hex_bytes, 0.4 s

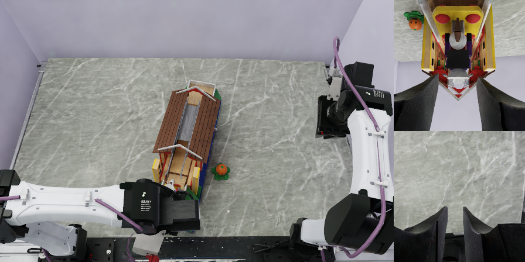R 364 753 464, 5 91 41, 99 0 -11, 19. L -48 782 302, 8 88 47, -98 -3 21, 47. Camera 974, 3 85 52, 100 -3 0

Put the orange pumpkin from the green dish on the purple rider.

7FB7FE7F98088047F9C616DB6986E38AE6BF7E9725
